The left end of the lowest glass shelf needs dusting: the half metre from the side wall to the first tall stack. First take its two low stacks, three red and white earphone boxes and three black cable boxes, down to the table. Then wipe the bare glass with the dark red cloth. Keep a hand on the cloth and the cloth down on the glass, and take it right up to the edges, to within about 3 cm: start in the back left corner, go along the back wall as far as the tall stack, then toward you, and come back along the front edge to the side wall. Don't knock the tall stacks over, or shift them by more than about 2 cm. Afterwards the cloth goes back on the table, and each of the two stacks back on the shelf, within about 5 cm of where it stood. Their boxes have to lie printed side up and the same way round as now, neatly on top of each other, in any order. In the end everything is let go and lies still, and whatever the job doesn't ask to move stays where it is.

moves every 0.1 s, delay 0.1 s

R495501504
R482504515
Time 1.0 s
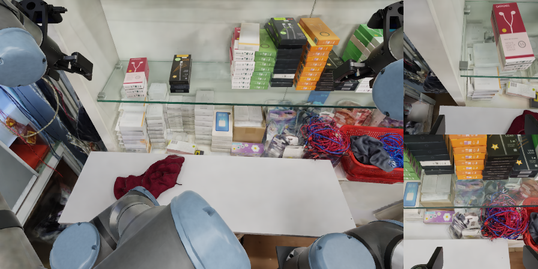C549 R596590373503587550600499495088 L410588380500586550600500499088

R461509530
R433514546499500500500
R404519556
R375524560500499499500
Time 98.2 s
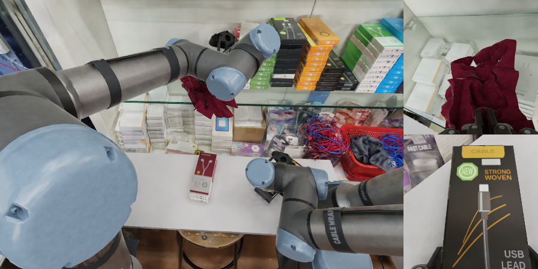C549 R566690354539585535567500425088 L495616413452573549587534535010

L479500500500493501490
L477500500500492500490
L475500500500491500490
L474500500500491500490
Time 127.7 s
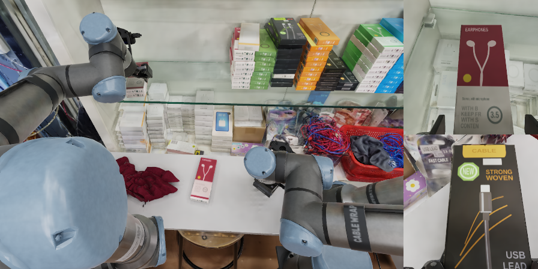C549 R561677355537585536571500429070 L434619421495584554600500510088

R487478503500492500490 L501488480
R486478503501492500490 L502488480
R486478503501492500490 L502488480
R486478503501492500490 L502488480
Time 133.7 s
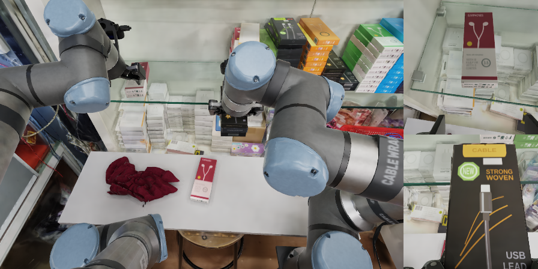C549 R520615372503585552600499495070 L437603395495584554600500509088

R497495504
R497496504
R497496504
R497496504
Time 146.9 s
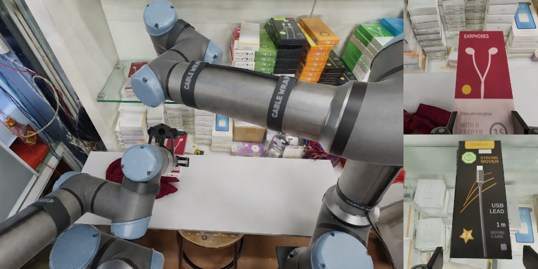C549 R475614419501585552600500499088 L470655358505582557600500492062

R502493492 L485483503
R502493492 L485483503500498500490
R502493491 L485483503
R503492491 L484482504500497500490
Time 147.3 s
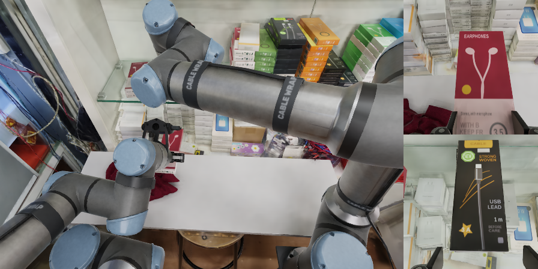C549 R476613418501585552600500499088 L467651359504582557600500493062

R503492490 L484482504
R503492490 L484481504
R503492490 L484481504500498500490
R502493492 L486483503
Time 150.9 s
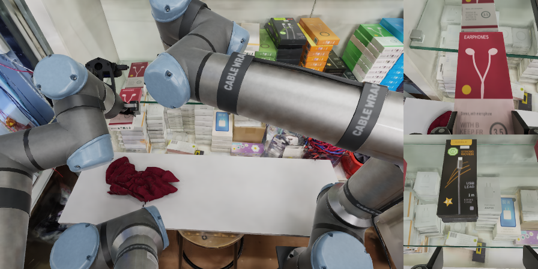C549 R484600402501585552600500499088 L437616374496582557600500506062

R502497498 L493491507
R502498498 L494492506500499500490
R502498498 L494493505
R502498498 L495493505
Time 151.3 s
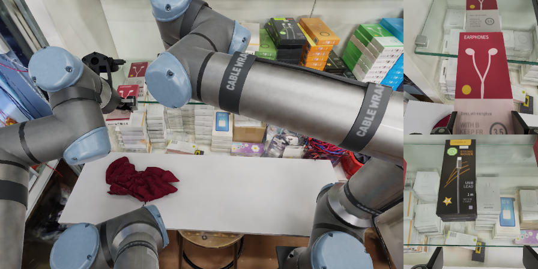C549 R485600401501585552600500499088 L435613376496582557600500507062

R502497498 L495494505
R502497498 L496494504
R502497497 L496495504
R502497497 L496495503
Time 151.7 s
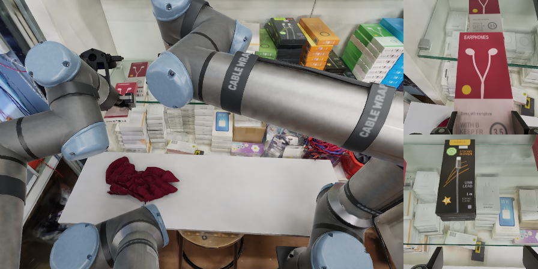C549 R485599401501585552600500499088 L434612377496582557600500507062

R502498498 L497496503
R502498498 L497496503500499499490
R501498498 L498496503
R501498498 L498497502
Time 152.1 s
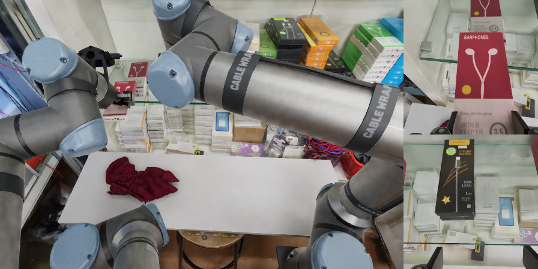C549 R486599400501585552600500499088 L433611378496582557600500507062

R501498498 L498497502
R501498498 L498497502
R502498499 L498497502
R502498499 L498497502
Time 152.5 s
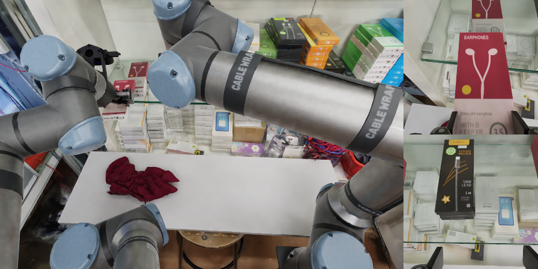C549 R486599400501585552600500499088 L432610379496582557600500508062

R502498499 L498497502
R501498499 L498497502
R501498498 L498497502
R501498498 L498497502
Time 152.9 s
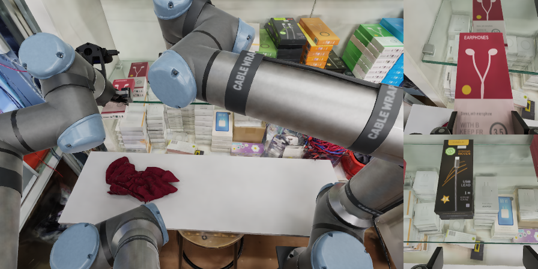C549 R486598400501585552600500498088 L432609379496582557600500508062

L498498501
L499498501
hold
hold
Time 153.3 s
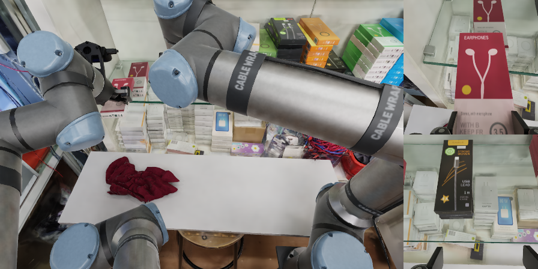C549 R486598399501585552600500498088 L432609380496582557600499508062

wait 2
L499499505
L497497520
L496496542
L496496568
L498501590
L504509606
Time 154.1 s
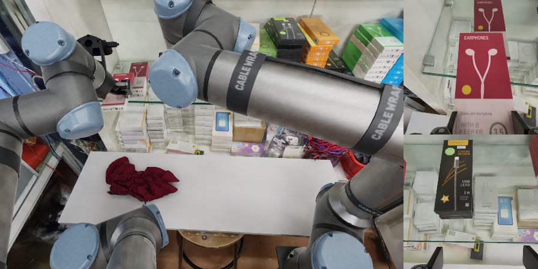C549 R486598399501585552600500498088 L430608391496582557600499508062

L510518611
L514524603
L515524583
L512519556
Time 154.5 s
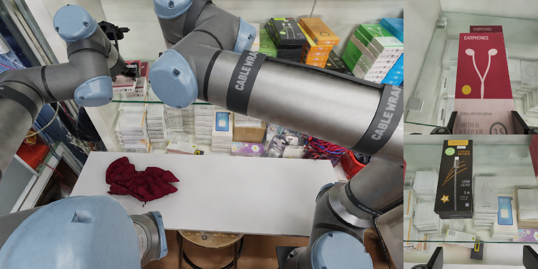C549 R486598399501585552600500498088 L432611416496582557600499508062

L508512533
L505507517
L502503508
L501501504
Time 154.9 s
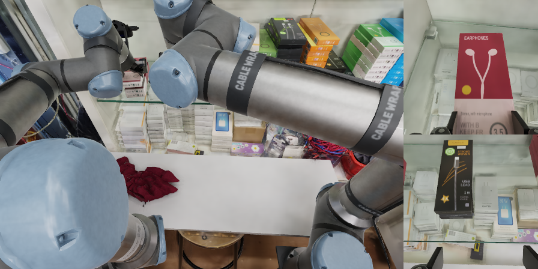C549 R486598399501585552600500498088 L434614424496582557600499508062

hold
hold
hold
hold
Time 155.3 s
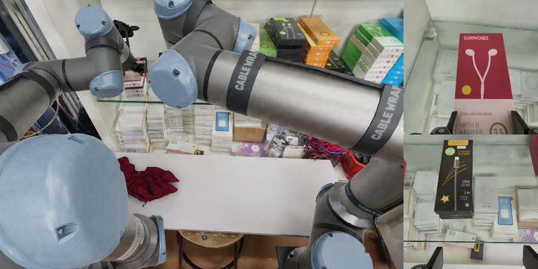C549 R486598399501585552600500498088 L434615425496582557600499508062

L500505502
L500510505
L499513507
L500512506499499500525
L500509504499499500525
L500506502499500500525
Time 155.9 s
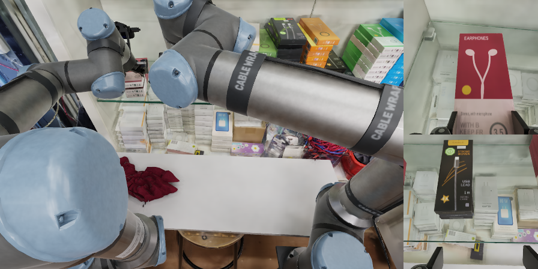C549 R486598399501585552600500498088 L434617426496582557600500508062

L500504500500500500525
L500502500500500500524
L500501500500500500509
hold
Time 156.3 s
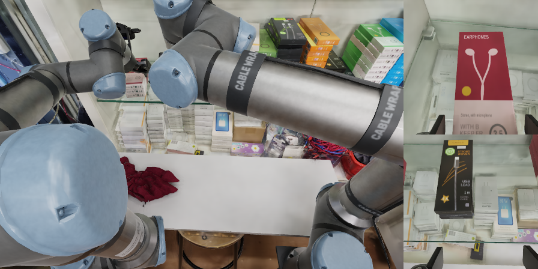C549 R486598399501585552600500498088 L434617427495582557600500509087

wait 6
L500491491
L500483483
L498472466
L496464452
L494459442
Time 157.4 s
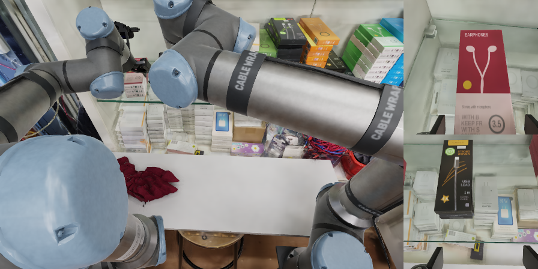C549 R486598399501585552600500498088 L434614423495582557600500509087

L492456436
L493461442
L494467449
L496478465
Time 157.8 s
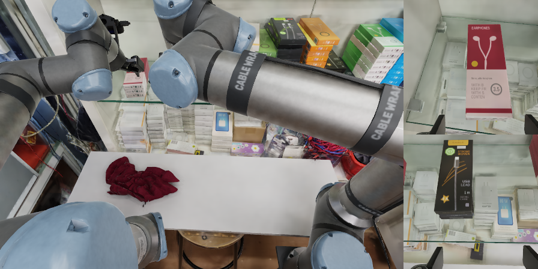C549 R486598399501585552600500498088 L432603407495582557600500509087

L497486478
L498493488
L499496494
L500498497
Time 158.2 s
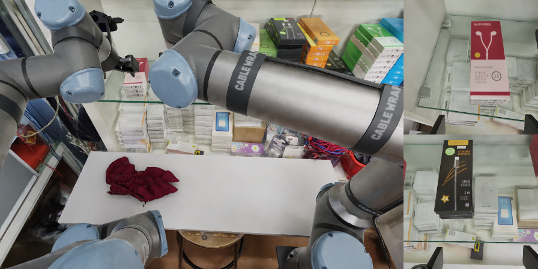C549 R486598399501585552600500498088 L432600402495582557600500509087

hold
hold
hold
hold
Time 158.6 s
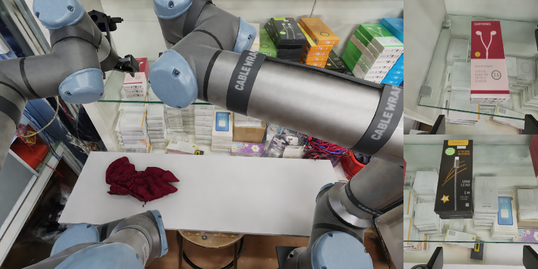C549 R486598399501585552600500498088 L432600401495582557600500509087

hold
hold
hold
hold
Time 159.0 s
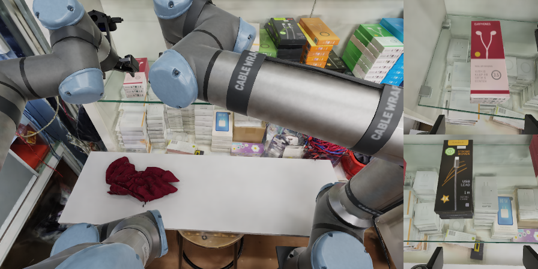C549 R486598399501585552600500498088 L432600401495582557600500509087

hold
hold
hold
hold
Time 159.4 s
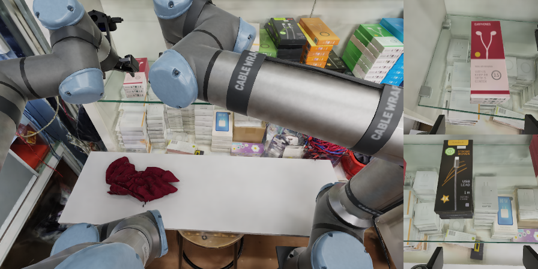C549 R486598399501585552600500498088 L432600401495582557600500509087

hold
hold
hold
hold
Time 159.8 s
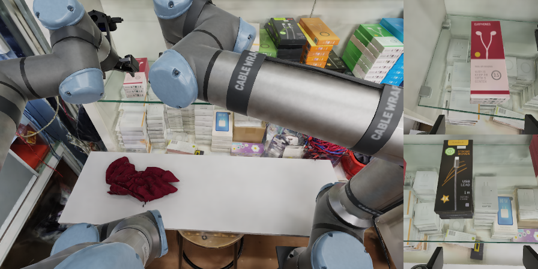C549 R486598399501585552600500498088 L432600401495582557600500509087

done
